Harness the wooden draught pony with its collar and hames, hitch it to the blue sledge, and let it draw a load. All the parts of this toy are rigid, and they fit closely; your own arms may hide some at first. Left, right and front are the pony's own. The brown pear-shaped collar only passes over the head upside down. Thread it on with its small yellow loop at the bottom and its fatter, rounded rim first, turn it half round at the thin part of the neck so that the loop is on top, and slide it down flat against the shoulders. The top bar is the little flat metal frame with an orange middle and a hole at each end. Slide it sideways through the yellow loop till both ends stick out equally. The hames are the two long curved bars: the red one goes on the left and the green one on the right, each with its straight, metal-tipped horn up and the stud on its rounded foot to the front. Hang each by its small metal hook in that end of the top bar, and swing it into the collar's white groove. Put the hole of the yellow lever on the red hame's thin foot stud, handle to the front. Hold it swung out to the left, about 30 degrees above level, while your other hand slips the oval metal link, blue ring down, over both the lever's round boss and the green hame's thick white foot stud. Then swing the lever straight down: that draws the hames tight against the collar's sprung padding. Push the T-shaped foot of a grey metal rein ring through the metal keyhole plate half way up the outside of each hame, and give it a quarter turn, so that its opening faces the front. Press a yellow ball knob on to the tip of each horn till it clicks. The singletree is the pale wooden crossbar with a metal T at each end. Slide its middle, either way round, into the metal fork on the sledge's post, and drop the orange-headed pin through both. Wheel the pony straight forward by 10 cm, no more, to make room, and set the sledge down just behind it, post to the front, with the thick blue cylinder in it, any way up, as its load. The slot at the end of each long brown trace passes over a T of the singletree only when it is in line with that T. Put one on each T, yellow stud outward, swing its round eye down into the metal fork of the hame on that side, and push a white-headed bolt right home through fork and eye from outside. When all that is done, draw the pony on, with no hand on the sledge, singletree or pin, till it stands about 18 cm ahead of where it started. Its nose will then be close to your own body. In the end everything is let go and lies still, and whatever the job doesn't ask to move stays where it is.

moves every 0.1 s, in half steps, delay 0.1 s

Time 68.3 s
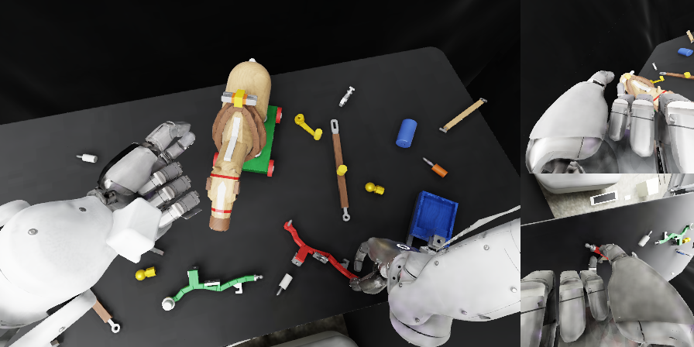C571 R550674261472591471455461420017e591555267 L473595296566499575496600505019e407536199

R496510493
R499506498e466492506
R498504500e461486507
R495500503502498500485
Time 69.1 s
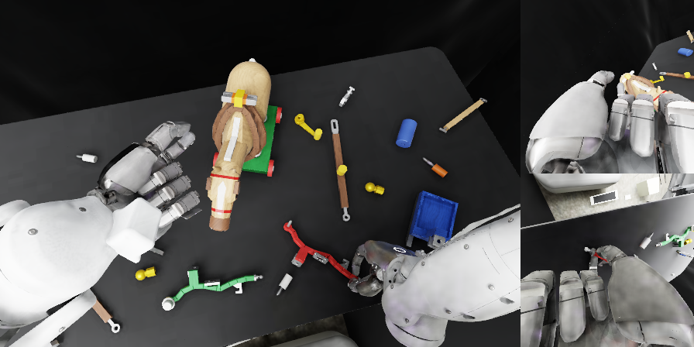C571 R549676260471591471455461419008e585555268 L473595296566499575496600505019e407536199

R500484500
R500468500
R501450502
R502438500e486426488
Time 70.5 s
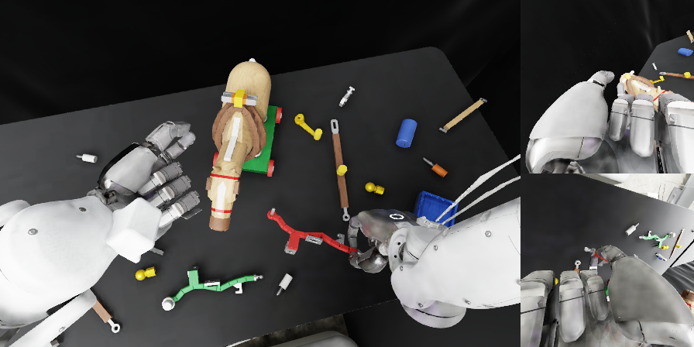C571 R544658274481595477482473405008e576534263 L473595296566499575496600505019e407536199

R475454574523448489495e447452474
R473450574526450488495
R474448572526452486495
R475448568527452484495
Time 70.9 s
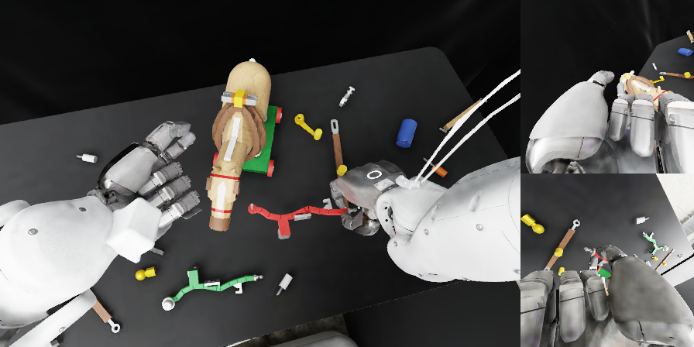C571 R536647291495599491518492402008e565524258 L473595296566499575496600505019e407536199

R473446565527452482495e491474479
R472446563525452482495e502476484
R474444563527456482495
R469442558528456478495
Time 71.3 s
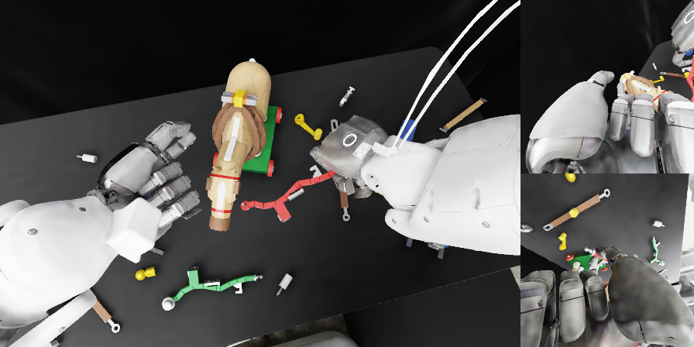C571 R529635305508599512553506415008e560518253 L473595296566499575496600505019e407536199

R467442556528454478495e490482481
R464442555528454478495e503484488
R464440555528458478495
R459442549529458476495
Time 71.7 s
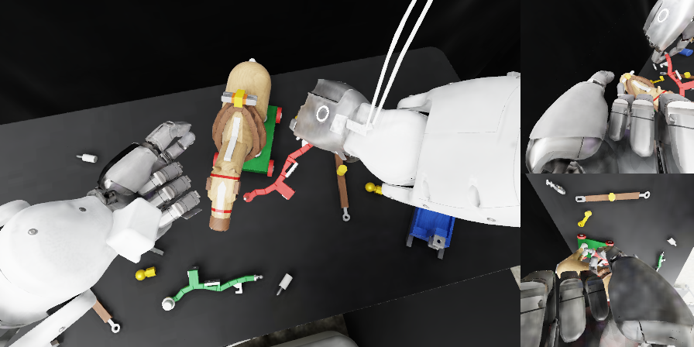C571 R519622316516592537579510440008e556514249 L473595296566499575496600505019e407536199

R455442546529458474495e487492486
R451448539529458474495e498496493
R451452539529460474495
R447464530530460472495
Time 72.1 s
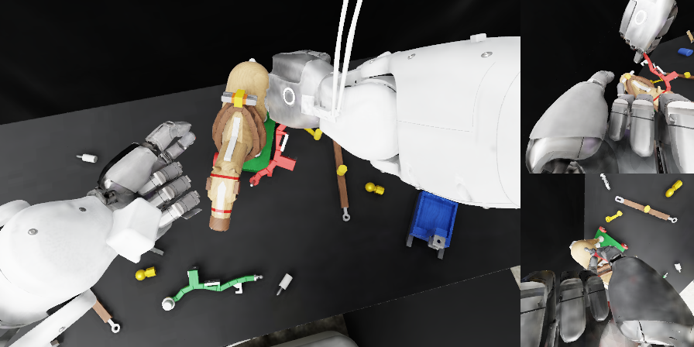C571 R508610323517577561595503470008e552513246 L473595296566499575496600505019e407536199

R444472525528460470495e496508507
R454484517523468473495e505512514
R464494512518474478495
R480500505509486488495
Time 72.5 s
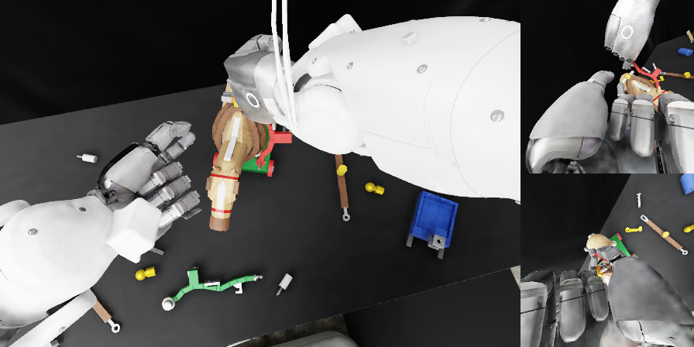C571 R497606327512560579599485497008e549514246 L473595296566499575496600505019e407536199

R494502500e507504506
Re511502507
hold
hold
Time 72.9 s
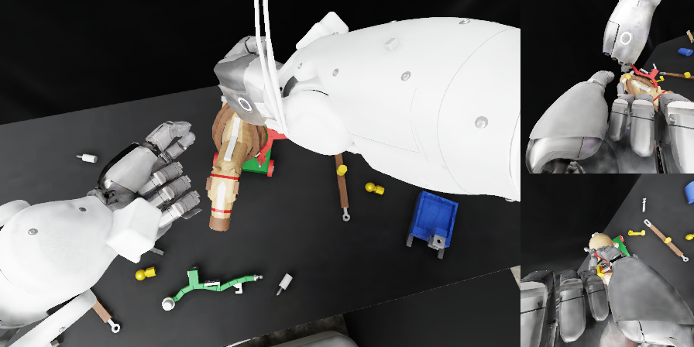C571 R495606327511558581598482500008e549515247 L473595296566499575496600505019e407536199

hold
R501504496
R501508494
R501506494e532506519
R501506496e541508525
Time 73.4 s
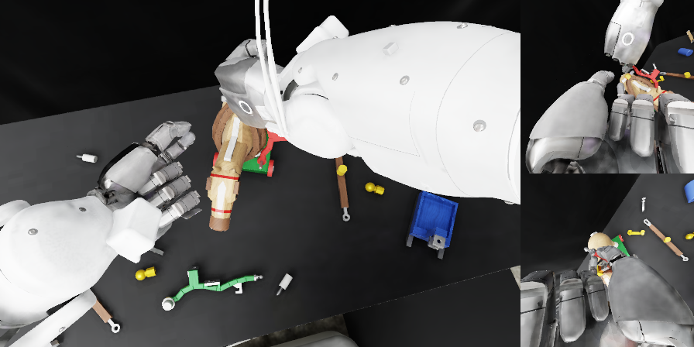C571 R495607326511557581598482500008e549515247 L473595296566499575496600505019e407536199

R504506499498502501495
R499506496
R499506496e529510518
R499506496e540514522
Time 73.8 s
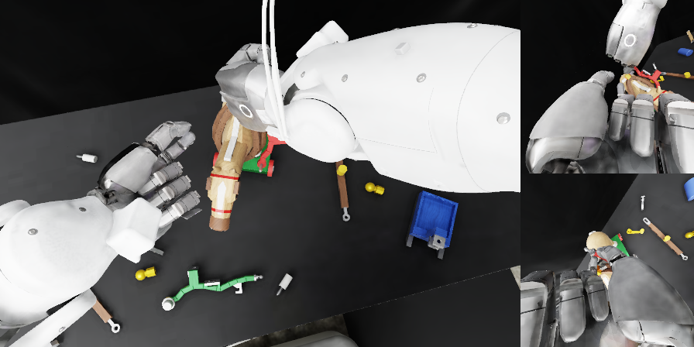C571 R495608325511558581598482500008e554517250 L473595296566499575496600505019e407536199

R502506499
R500504498
R500504498501502504495e529512516
R501504496500504506495e538518520
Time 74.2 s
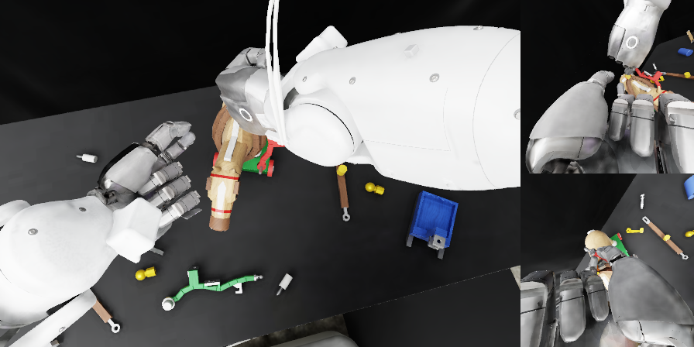C571 R495609325511558581598483500008e559518253 L473595296566499575496600505019e407536199

R504504499500504506495
R502502499502504509495
R504502499501508513495
R504502499503508513495e532518514
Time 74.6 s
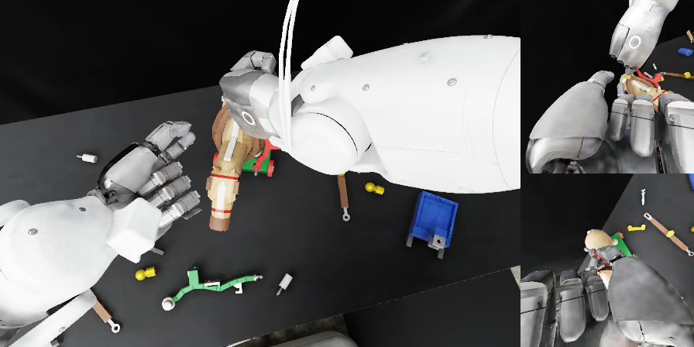C571 R496610324510558581599489496008e565521256 L473595296566499575496600505019e407536199

R502502499503508513495e535520517
R504502499500510515495
R504502499502508515495
R502500500502504509495
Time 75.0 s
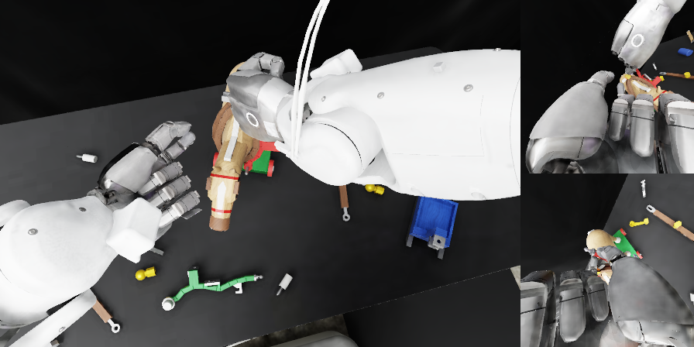C571 R497610324509558581599499490008e570524258 L473595296566499575496600505019e407536199

R502500500
hold
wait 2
R500498502500500500514
R500498502500500500514
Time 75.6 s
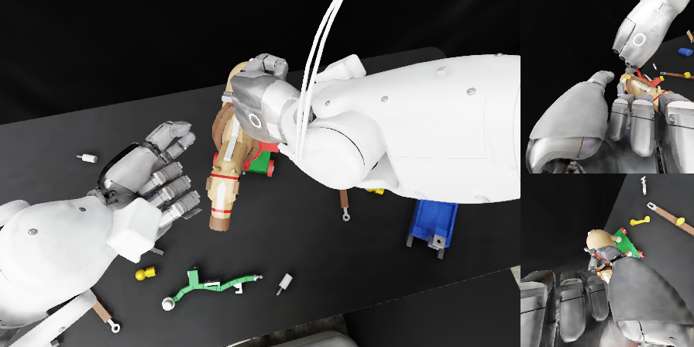C571 R497610324509558581599501489008e571524259 L473595296566499575496600505019e407536199

R500500500500500500509
hold
hold
hold
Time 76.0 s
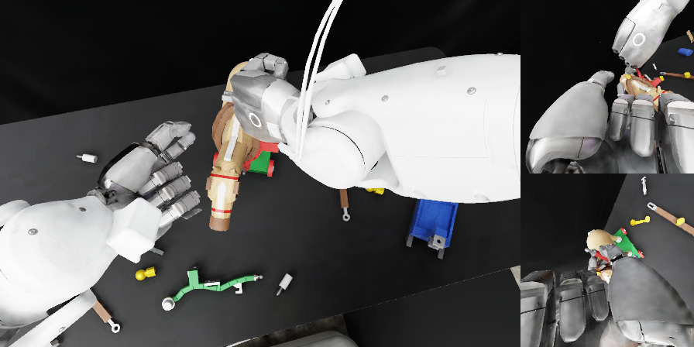C571 R497610324509558581599501489017e571524259 L473595296566499575496600505019e407536199

hold
R497492487
R496484474
R497474464
R496468458
R496478476
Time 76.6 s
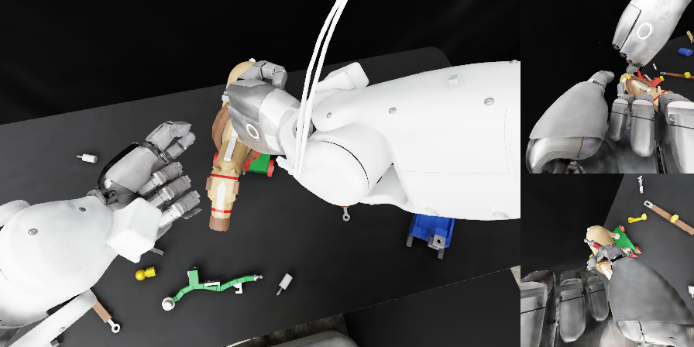C571 R496606318509558581599501489017e572521257 L473595296566499575496600505019e407536199

R499494496
Re507506504
Re507506504
hold
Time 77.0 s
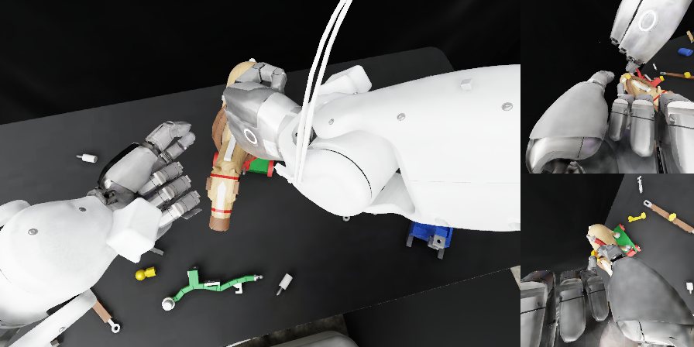C571 R496604316508558581599502489017e573519256 L473595296566499575496600505019e407536199

hold
hold
hold
L496520493512514519511
L493538486523526539511
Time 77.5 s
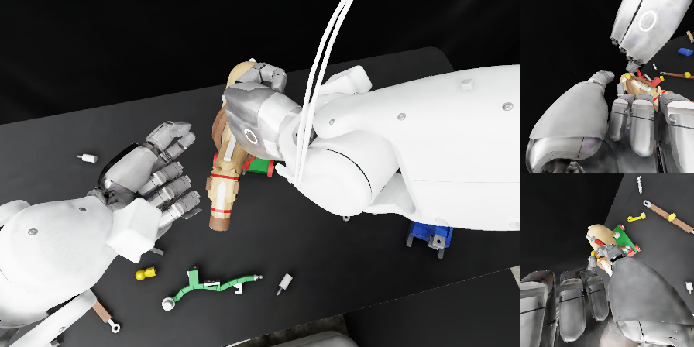C571 R496604316509558581599501488017e573520256 L472596296568499574493599508021e407536199

L494544482525530541505
L495542480525532541500
L493540478525532541500
L491540477523534541500
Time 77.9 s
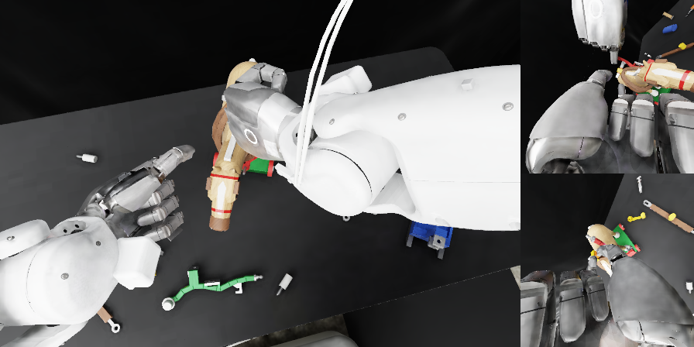C571 R496604316509558581599501489017e573520256 L471604293582511557467589531028e409535201

L491540477521536540500
L492538475521536538500
L492538475521536538500
L492540475519538538500
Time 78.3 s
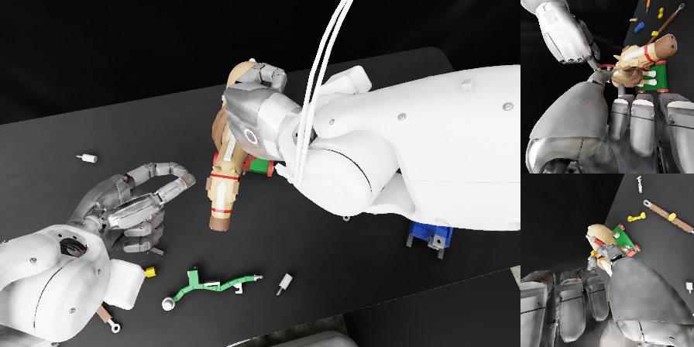C571 R496604316509558581599501489017e573520256 L469612288588530537454569555028e411532204

L492540473519540538500
L495540472517540537500e515492520
L494540474517542537500e519492523
L492542473515542537500
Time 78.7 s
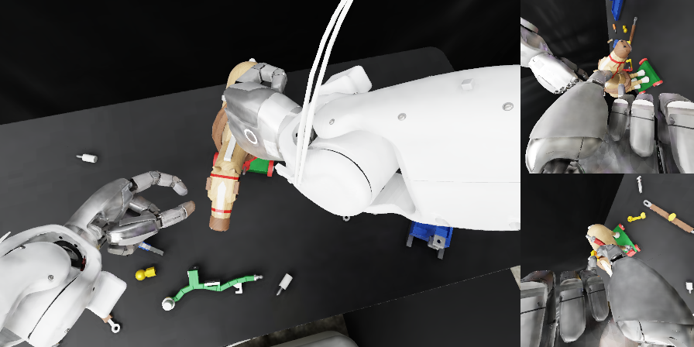C571 R496604316509558581599501489017e573520256 L469620282584551515458546578028e415529209

L494542474516542535500
L497540472516544535500
L497540472514546534500
L496540474513546532500
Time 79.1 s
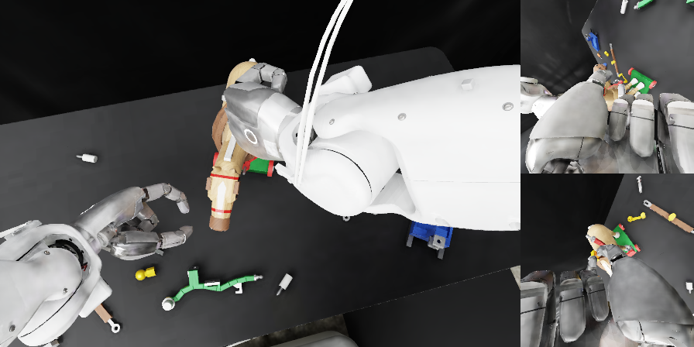C571 R496604316509558581599501489017e573520256 L468629276569572497477526594028e422527216

L498540475511546530500e524504527
L498540475513548530500e522506526
L498540477513548530500
L498538477511550530500
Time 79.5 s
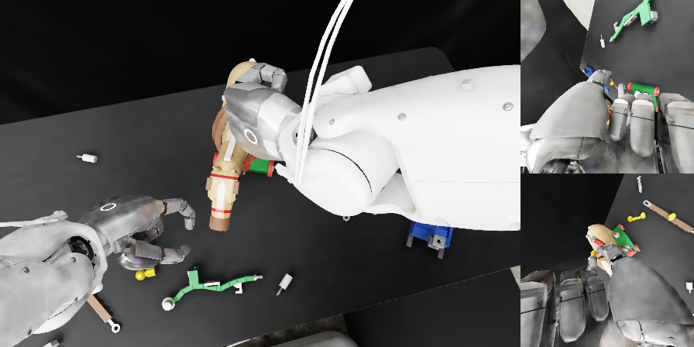C571 R496604316509558581599501489017e573520256 L469637271546587484508514599028e429527223

L498538477510552527500
L498538477510552525500e536510530
L499536479511552523500e534512527
L499536481509550523500
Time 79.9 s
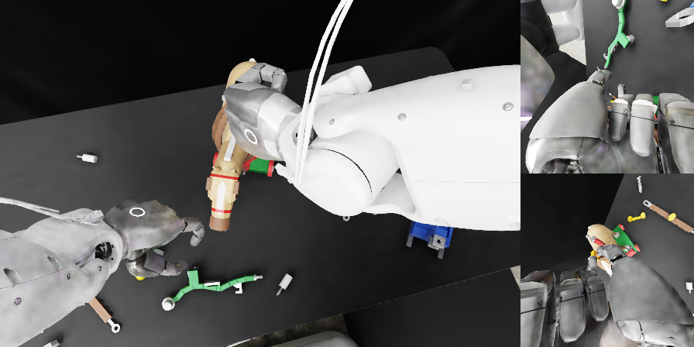C571 R496604316509558581599501489017e573520256 L469646265520596478543511589028e438528230

L497536481509552523500
L498536483509554521500
L500534485507554520500
L499534487507554520500e527518517
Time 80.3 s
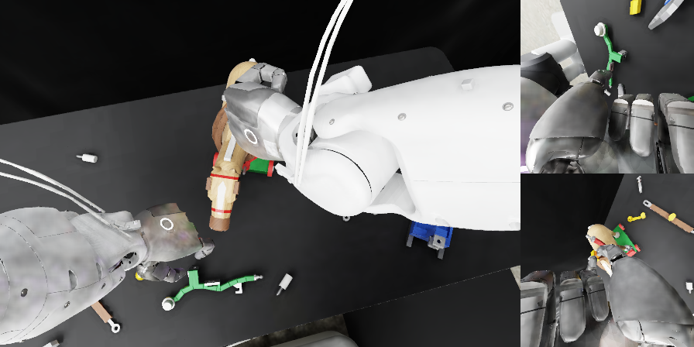C571 R496604316509558581599501489017e573520256 L468653261495598482573516566028e450531237

L499532489508554518500e512518511
L498530491506554516500
L502530492506554516500
L502528492504554516500e518518511
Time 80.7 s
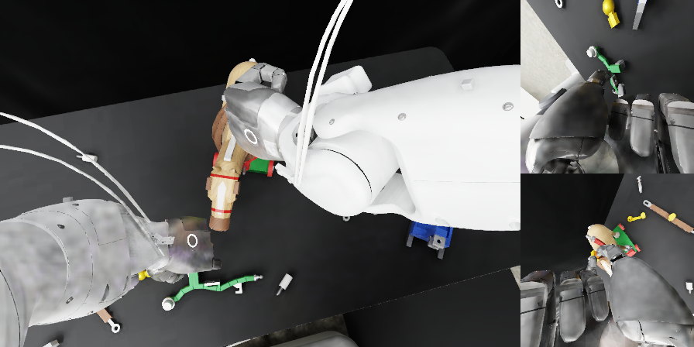C571 R496604316509558581599501489017e573520256 L468660258476597494591524532028e456534240

L501516496502530509500e491510502
hold
hold
hold
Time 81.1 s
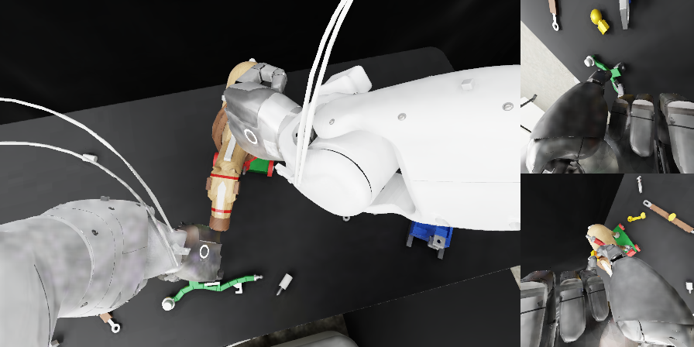C571 R496604316509558581599501489017e573520256 L468663257470596501594529516028e458537241

hold
L498518500
L496534501
L494534499502500500495e459532500
L495528497502500500495e448528495
L496522499
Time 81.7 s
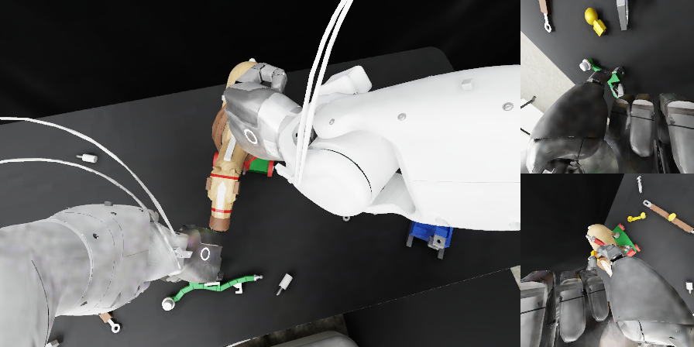C571 R496604316509558581599501489017e573520256 L467669257470595502594529515027e454542242

L498520500
L498510500500500500476e480512497
L500502498500500500476e481504495
L499500498500500500486
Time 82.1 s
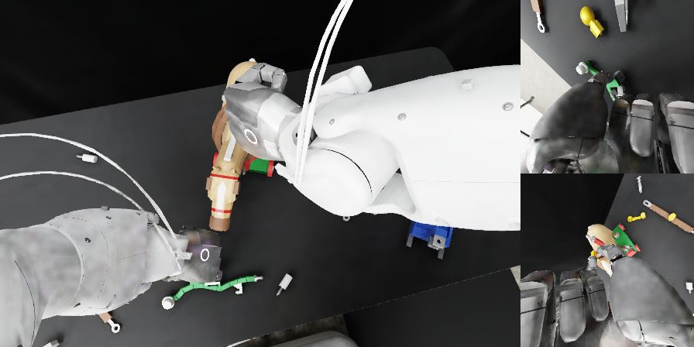C571 R496604316509558581599501489017e573520256 L466672257470595502594529516017e449545242

L500500498500500500486
L500500500500500500486
L500484500
L500466500
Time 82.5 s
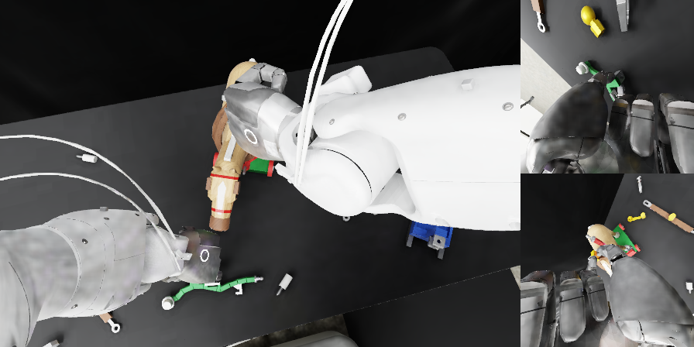C571 R496604316509558581599501489017e573520256 L467672257470595502594529516016e448544241

L500448502
L500438502e474450473
L500464502e474472481
L498490501
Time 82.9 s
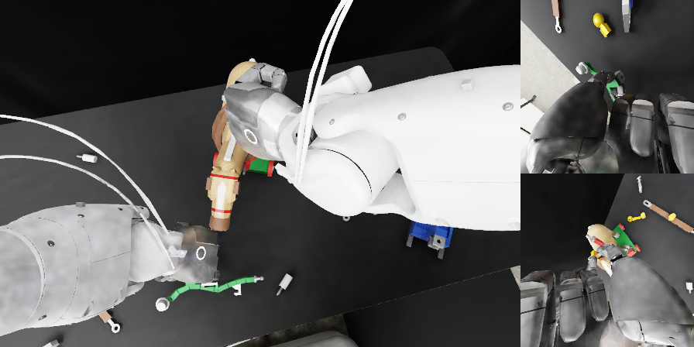C571 R496604316509558581599501489017e574520256 L466662257470595502594529516016e446536238

hold
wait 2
R506512483488506515500 L481484528506484491490
R515524467474512529500 L459466558515468483490
R518526461471514532500 L444454577520462476490
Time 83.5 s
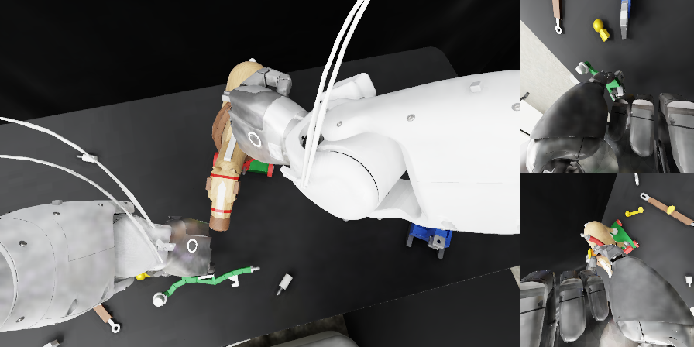C571 R497606313506564577599508485017e577521257 L463659261474597503594524525016e441535235

R518524461473514534500 L437448585525458473490
R519524459475516535500e571546512 L441446586528456472490
R519522459477518533500e572554510 L447446586528458470490
R512514478487510519500 L463446588531462469490
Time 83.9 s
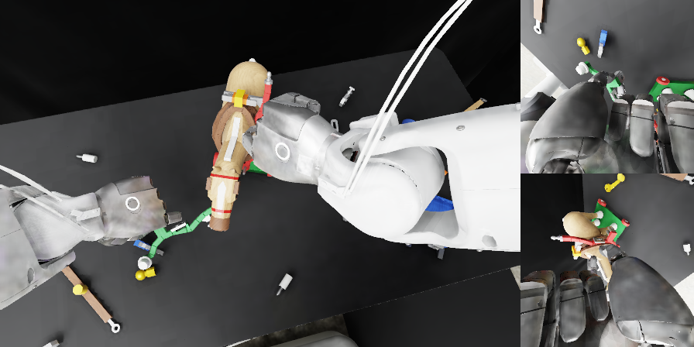C571 R502610305496578562592528471017e590528259 L451648279491598516583498555016e428535226

R503504497497502505500 L479444592531466469490
L501442595531468467490
Re514518503 L519442598532470463490e470542486
Re517522504 L542448593531474460490e478554497
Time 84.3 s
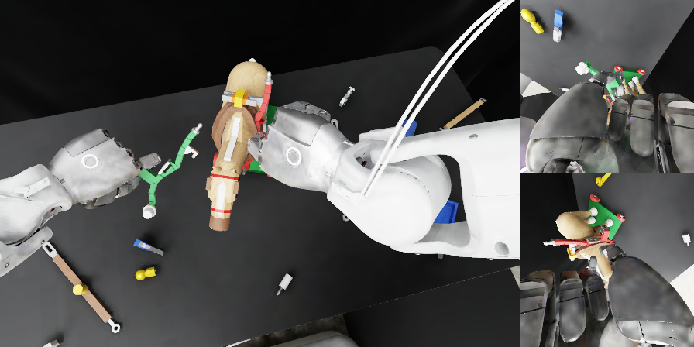C571 R503611304493580560589532468017e594532259 L449635300509592539563464570016e420539222

L557454586529476458490
L567474562521486464490
L573494539513496472490
Re518524502 L559506521507500481490e500552508
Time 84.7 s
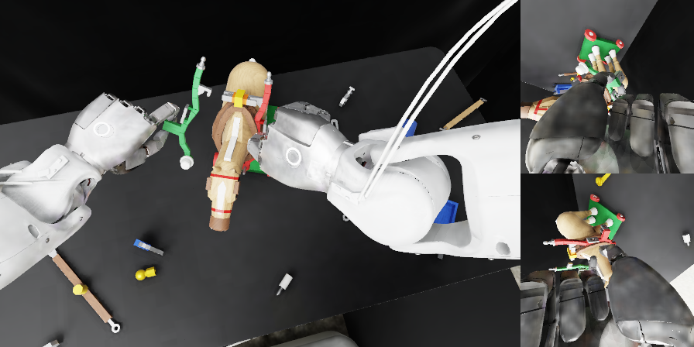C571 R503611304493580560589532468017e596534260 L461627316526578557539437567016e419550224

Re520528503 L546514507503500486490e492552498
L516510502502498492490
L504504501
hold
